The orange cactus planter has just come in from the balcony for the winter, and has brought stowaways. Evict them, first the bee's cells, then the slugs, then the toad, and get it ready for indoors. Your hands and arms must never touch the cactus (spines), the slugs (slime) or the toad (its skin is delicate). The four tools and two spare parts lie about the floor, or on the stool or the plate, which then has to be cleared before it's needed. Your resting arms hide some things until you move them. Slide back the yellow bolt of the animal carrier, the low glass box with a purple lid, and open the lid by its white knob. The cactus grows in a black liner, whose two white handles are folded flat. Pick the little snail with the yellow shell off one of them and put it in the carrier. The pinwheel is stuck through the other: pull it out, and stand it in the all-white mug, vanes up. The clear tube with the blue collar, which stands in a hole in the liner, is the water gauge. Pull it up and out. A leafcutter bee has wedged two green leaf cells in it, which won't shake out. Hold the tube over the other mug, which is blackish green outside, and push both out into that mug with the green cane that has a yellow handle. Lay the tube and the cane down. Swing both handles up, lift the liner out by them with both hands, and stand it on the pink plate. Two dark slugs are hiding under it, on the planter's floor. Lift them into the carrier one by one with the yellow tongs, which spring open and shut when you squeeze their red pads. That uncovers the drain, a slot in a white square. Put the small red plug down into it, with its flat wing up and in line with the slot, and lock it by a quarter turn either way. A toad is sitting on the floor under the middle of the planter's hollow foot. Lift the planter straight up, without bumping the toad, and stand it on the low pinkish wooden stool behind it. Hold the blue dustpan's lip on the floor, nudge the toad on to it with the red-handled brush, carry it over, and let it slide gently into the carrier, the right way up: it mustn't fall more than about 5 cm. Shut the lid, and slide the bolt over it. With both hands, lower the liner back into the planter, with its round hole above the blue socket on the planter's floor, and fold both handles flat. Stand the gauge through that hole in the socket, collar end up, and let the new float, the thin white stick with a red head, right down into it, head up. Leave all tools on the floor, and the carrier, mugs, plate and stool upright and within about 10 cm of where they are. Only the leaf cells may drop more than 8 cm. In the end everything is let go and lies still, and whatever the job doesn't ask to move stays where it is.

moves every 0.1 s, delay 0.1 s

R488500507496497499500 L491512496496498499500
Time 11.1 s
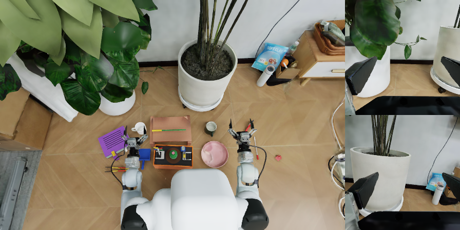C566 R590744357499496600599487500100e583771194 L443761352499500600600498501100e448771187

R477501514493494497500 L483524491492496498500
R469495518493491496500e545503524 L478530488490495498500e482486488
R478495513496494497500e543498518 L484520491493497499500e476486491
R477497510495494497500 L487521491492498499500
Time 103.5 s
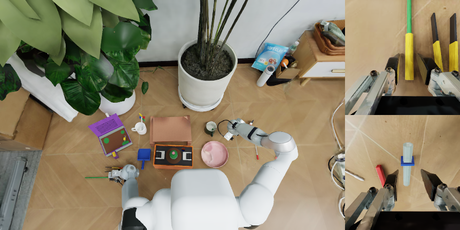C566 R610862371526594524429502570038e625720303 L384878291443582499499501600028e444781210

L504473502
L501484501e489495493
L501487500e488494493
L502487499
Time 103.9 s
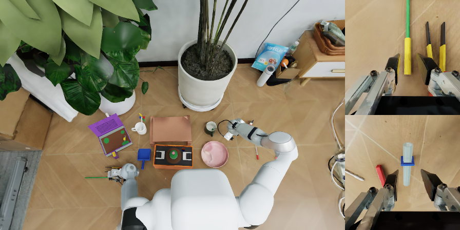C566 R610862371526594524429502570038e625720303 L385870291443582499499501600028e442780207

L504487501
L502489500
L502491499
L501492499
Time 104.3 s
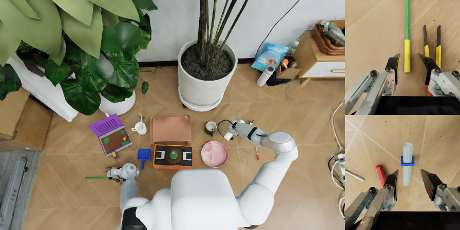C566 R610862371526594524429502570038e625720303 L386866291443582499499500600028e441779206

L501492499e494497496
L500492499e493497497
L501493500
L502497500
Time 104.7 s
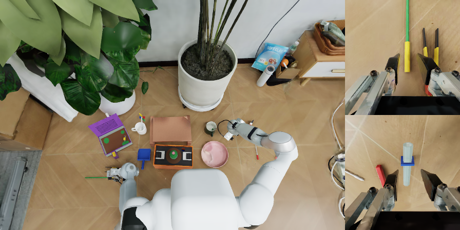C566 R610862371526594524429502570038e625720303 L387863291443582499499500600028e439778205

hold
hold
hold
R493487496497503501540 L504497503499505500540
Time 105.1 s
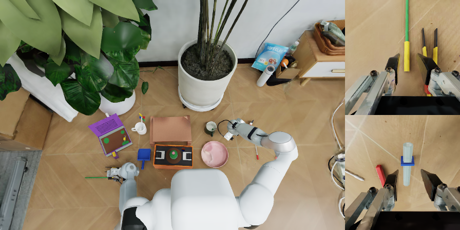C566 R610862371526594524429502570038e625719303 L387863291443582499499500600028e439778205

R487475492493506502540 L507493509498511500540
R480466495492506503533 L509491512498513500540
R485477499495504502515 L505494508499508500524
R486478498495504503505 L506495508498508500513
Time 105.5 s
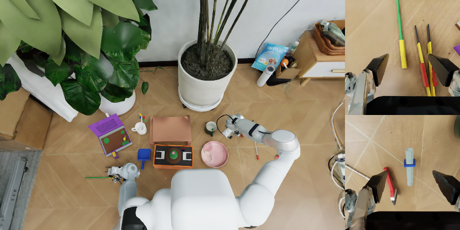C566 R605852368525596513434507575079e626715304 L389860294443582505513503599074e436776203

R485474492492506503500 L507493510498511500506
R481466496492506503500 L509491513498513500500
R486478500496504502500 L506495508498508500500e502500497
R485479498496504502500e500498500 L507495508499508500500e504501498
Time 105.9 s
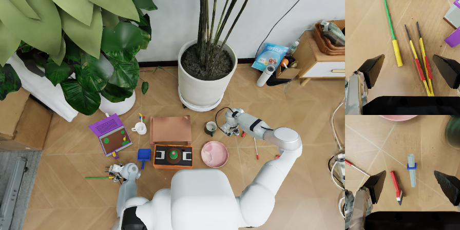C566 R600842365523597501440513579080e626711305 L392858298444582510527507596079e433775202

R483474491492506502500e500497501 L509494510498510499500
R478468493492507504500 L509491512498513500500
R486479499496504503500 L505493509499508500500
R486481497495504502500 L506494507498508500500
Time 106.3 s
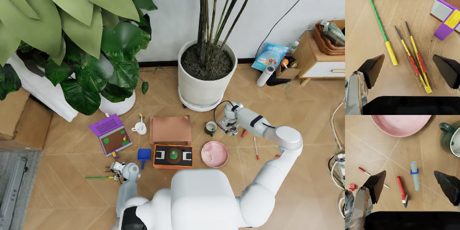C566 R594832361520598490446519582080e625709306 L395855301446583516540509591079e431774201

R480479489492506502500 L507493510498511500500e496498499
R474473493492507503500 L509491513498513500500e495497498
R484482498495504502500e491487509 L506495507499508500500
R483487496495504502500e489487510 L505494508499508500500
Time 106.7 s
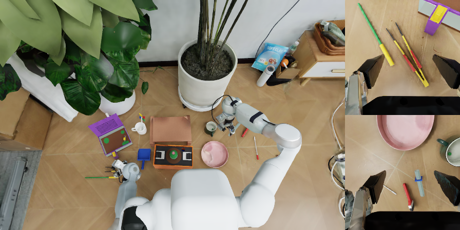C566 R585823357515596477452527583080e623707308 L398852305449583521553511584079e428772201

R478487488493506501500 L508493509497511500500
R471485486491507502500 L509491513498513500500
R480491493495504502500 L507494509499508500500
R480496494496505502500e488491509 L507495507498508500500
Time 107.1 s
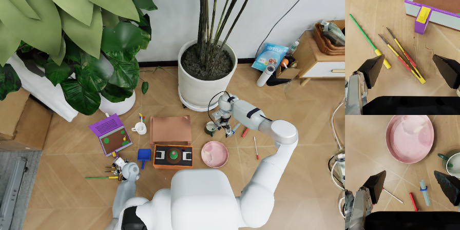C566 R576818352511594467457535584080e618704312 L400850308452584525564514575079e423770202

R473497486494507502500e486490511 L509494509498511500500e477488506
R469496486494506502500 L510491513498513500500e470484508
R481498491496504501500 L506494508499508501500
R479500490500505502500 L508494508499508500500
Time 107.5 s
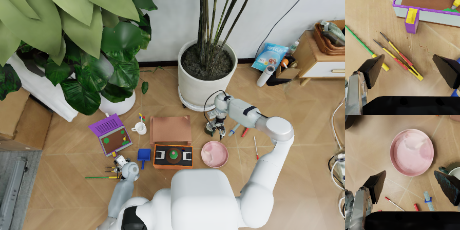C566 R566817347505591459463540584080e615702314 L403848311455585529574517565079e415765204

R472501486503507503500e503490498 L511493510498511500500e475484511
R465500481503507504500e505489497 L511491512498513500500e467479515
R480499488502504502500 L507494509499509500500
R479500488504505502500 L508495508498509500500
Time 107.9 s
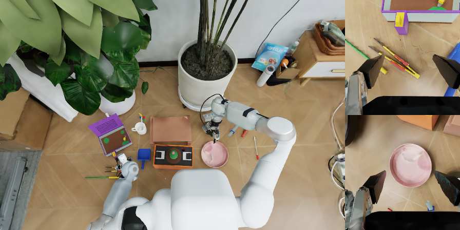C566 R556817341498592462470536588080e617700313 L406845314460585533582518554079e406759208

R472502487506508503500 L512494509498511500500e477482516
R464501480506507504500 L512491512498513500500e471476521
R476501485504504503500 L508494508499509501500
R476502485504504503500 L509495507499508500500
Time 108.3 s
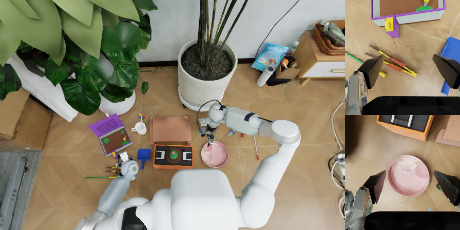C566 R546818337491595470478527594080e620701310 L409843317464586536589520540079e398752213

R472505486506507504500e506503495 L513494508498511499500e480481518
R465507479506508504500e505505496 L513491511498513500500e476475524
R479505484504504502500 L507493508499509501500
R479506484504504503500 L510496506498508500500
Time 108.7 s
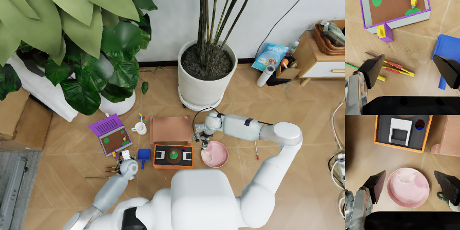C566 R535820332485597479486519597080e622703309 L414841319470588538594521527079e392746219

R473510487506508503500 L513495507497511500500e486483519
R467513479506508504500e491500507 L515492510498513500500e483478523
R478508484504504503500 L508494507499508500500
R483509486504503501500 L510496505499508500500
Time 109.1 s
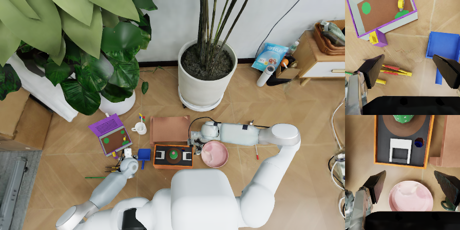C566 R525824327479597489496511599080e621705310 L418839321475589539597521513079e387740225

R475512488506507502500e486501511 L513495506498511500500e491485516
R469515479506507503500e482507513 L515493508498513500500e490482520
R481510483504504502500 L508494507499508500500
R493504490 L513495507498511500500
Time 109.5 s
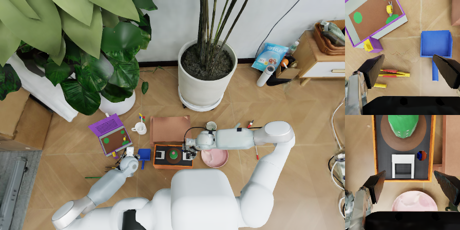C566 R516828323475597499506502600080e616704313 L422837323481590539598521498079e384735230

R498501498e490486508 L519493509496517500500
Re486480510 L522490511496520500500e493483523
R501500503 L522489511497519500500e489470535
R502500502 L521490510497520501500
